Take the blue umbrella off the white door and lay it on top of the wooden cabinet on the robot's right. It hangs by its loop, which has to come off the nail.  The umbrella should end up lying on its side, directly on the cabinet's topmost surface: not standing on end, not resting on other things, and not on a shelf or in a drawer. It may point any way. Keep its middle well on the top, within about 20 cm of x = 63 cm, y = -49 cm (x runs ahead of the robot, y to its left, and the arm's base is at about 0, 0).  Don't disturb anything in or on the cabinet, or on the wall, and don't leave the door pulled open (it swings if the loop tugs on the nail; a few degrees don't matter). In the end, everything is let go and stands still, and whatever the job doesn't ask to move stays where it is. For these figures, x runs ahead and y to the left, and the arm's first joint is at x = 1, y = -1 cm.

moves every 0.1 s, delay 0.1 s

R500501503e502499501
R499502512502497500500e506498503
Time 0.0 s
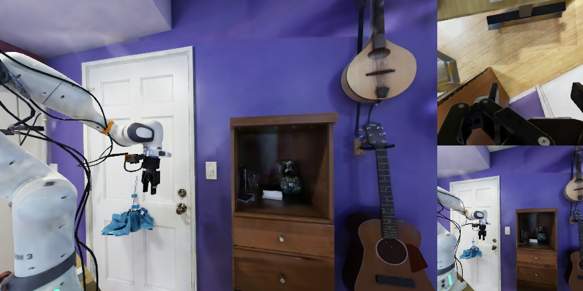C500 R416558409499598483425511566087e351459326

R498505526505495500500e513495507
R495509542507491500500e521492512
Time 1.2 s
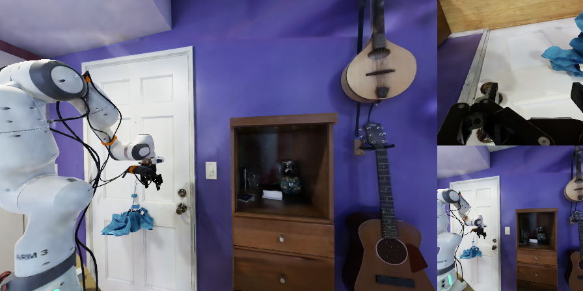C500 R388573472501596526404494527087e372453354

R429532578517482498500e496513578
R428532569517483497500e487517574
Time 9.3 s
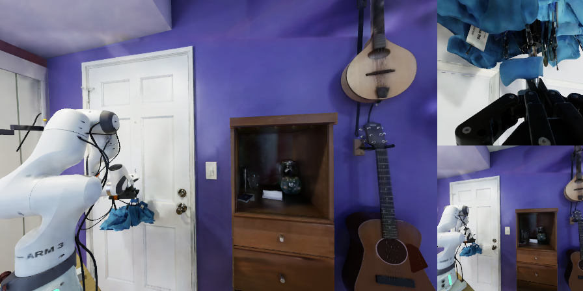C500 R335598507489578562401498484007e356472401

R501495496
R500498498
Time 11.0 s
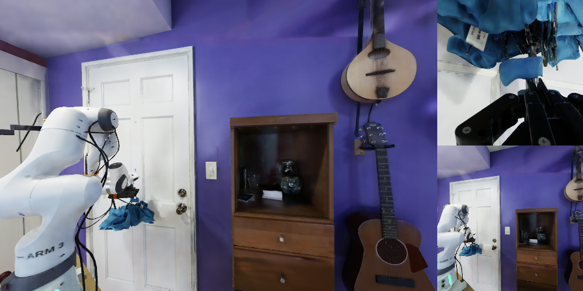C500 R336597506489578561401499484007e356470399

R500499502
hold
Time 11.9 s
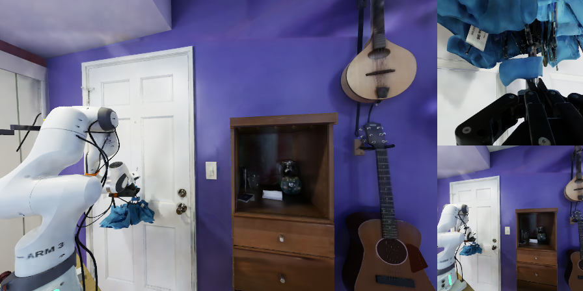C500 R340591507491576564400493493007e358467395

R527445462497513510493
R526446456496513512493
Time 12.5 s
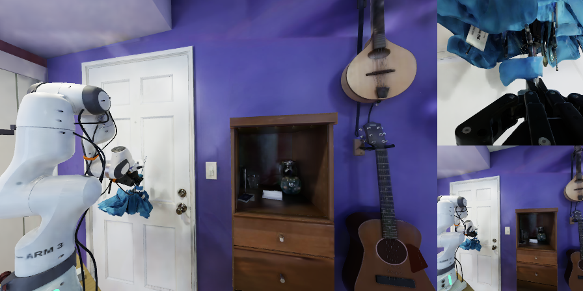C500 R354566496492576564405474519007e369455369

R526454454498512513493
R526455454497515514493
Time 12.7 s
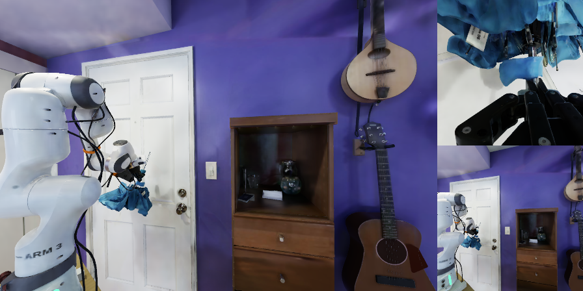C500 R359559492491575565409468525007e372453358

R532451452497519515493
R536446451497521514493
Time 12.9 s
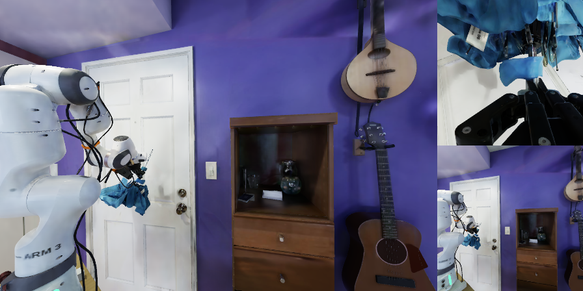C500 R363552488492576565414461534007e374453348

R537444450497522513493
R536445450497524512493
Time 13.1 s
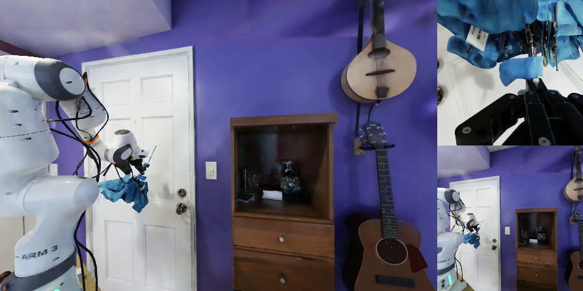C500 R370544483493576565422456544007e373454337

R536448451497525511493
R537452452497526510493
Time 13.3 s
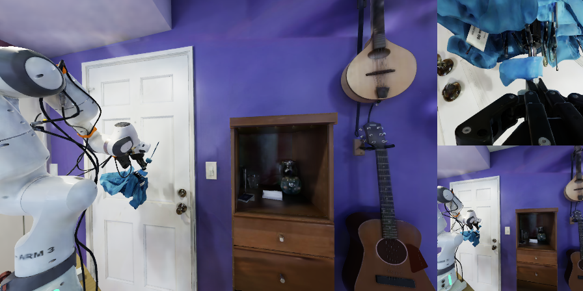C500 R375535478496576565431451554007e369457326

R538455454497526510493
R538456456497526510493
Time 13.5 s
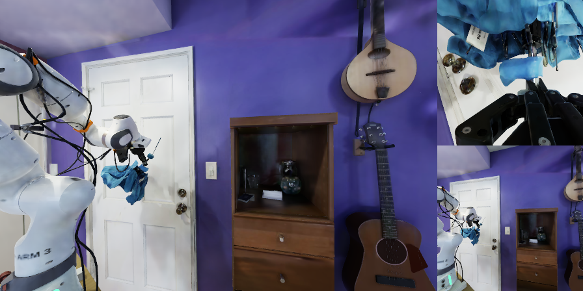C500 R381528472500577564442448562007e365460317

R539457459498527510493
R539457462499527509493e456525472
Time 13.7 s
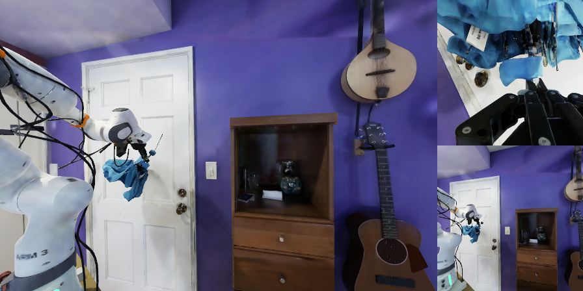C500 R387521467504577564454445569007e360464311

R539458464499527509493
R538460465500527509493
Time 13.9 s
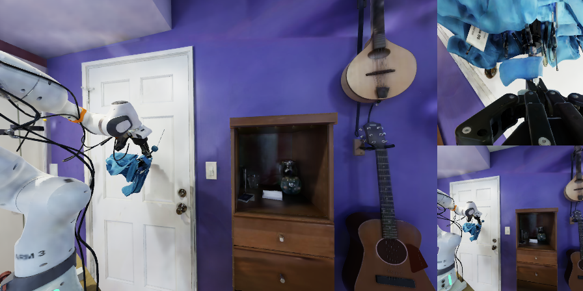C500 R394514462509577564466442574007e355467308

R538461467500527510493
R538462468501526510493
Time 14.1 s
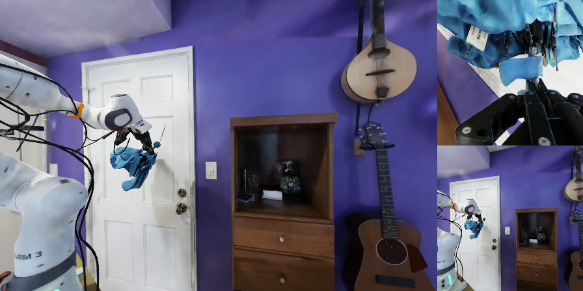C500 R400507458513576563480440577007e350469306

R538464469501526510493
R539465470501526510493
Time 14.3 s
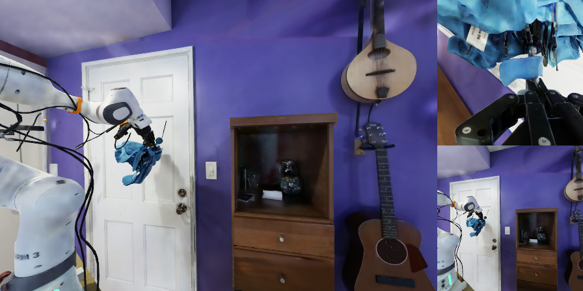C500 R406501454517576563493437578007e346471306

R540466470502527510493
R541466470502527510493
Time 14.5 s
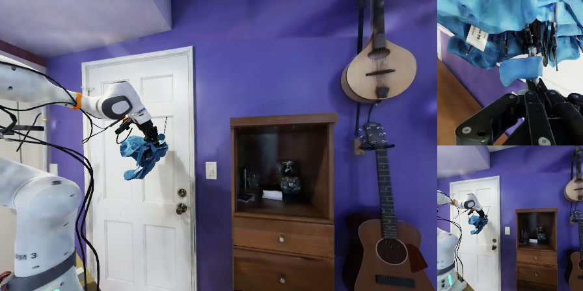C500 R412496450521576562506436576007e342471307

R541467471502527510493
R542467471502527510493
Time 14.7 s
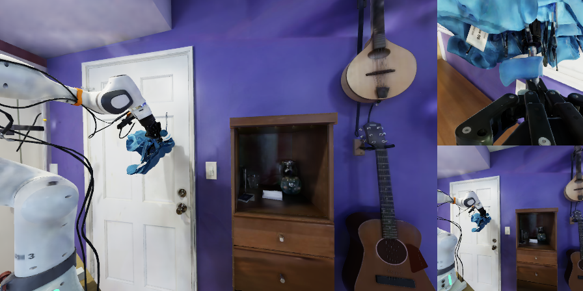C500 R418490447526575561519434573007e339472309

R543468472503527510493
R544469473503527510493
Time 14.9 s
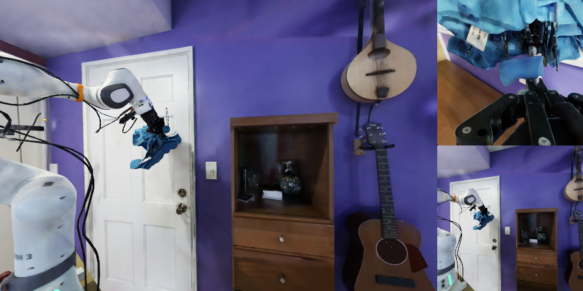C500 R424485443530574560532433567007e336472312

R546471474503526510493
R547472476503526511493
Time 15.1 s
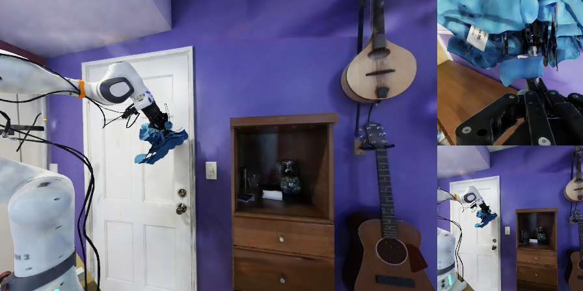C500 R431480439534574558543432560007e334471315

R547474478503525510493
R545476480503524510493
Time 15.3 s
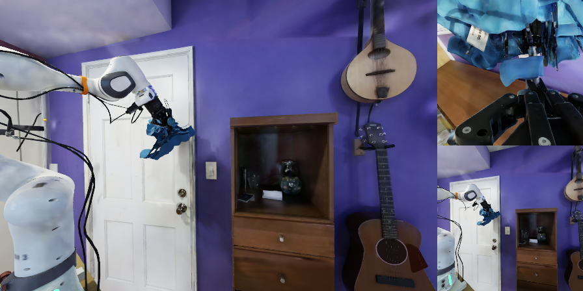C500 R437475435538573556553433551007e333469318

R537482485501520508493
R536483485502519508493
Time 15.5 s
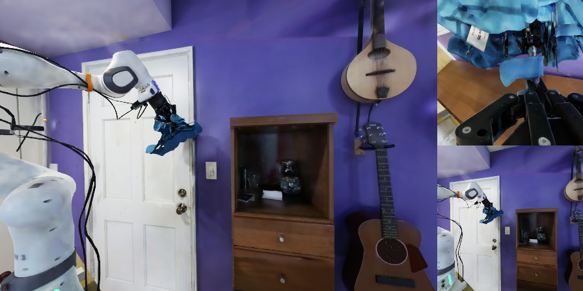C500 R444472432541573554561434543007e333468322

R537483485502519508493
R533485485502517508493
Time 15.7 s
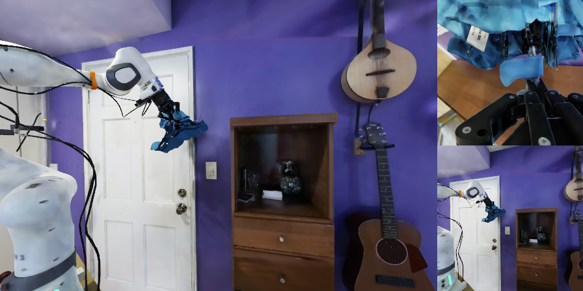C500 R449469431544573552566435536007e334466325

R536484484502518508493
R539483484503519508493
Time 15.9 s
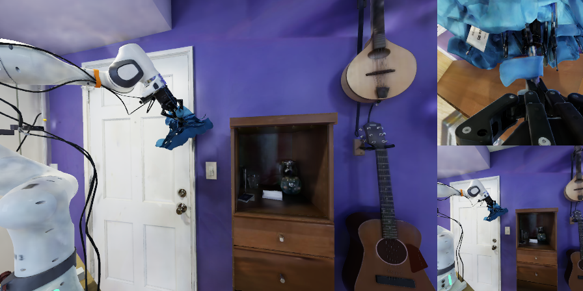C500 R453467428545573551571436529007e335464328

R536485485502518507493
R538485485503518508493
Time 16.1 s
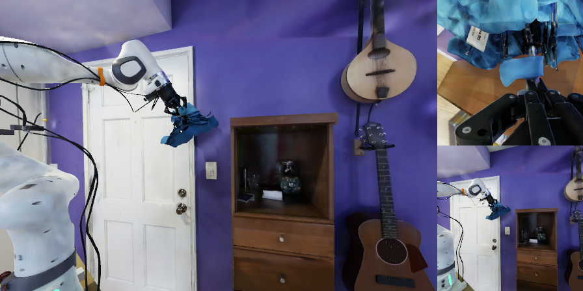C500 R459464426548573548575437521007e337463331

R540485485503518508493
R538486486503517508493
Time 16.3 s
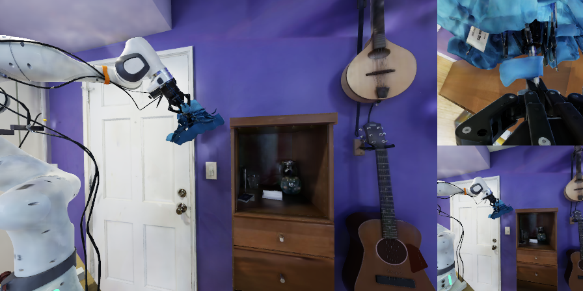C500 R464462424550573546578439512007e339461334

R541486486504518508493
R543487486504518508493
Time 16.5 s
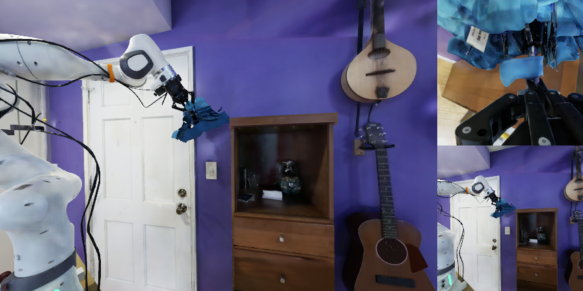C500 R470460422551573544581441504007e341459337

R542488486504517507493
R544489486504517507493
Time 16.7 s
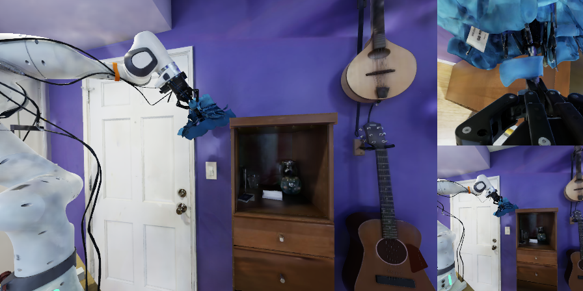C500 R476458420553574542582444495007e344458340

R545489486505518508493
R544489487505517508493
